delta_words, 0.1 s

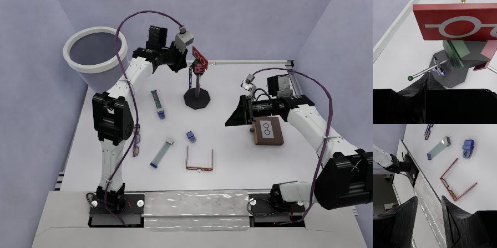R 157 639 367, -89 44 14, 45 79 42, 35. L -4 634 652, 71 50 50, 56 4 -83, 0. Camera 851, 0 87 49, 100 0 0

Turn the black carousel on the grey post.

R right 0 tipaway 0 open 1 L right 1 down 12 near 9 tipnear 3 cw 3
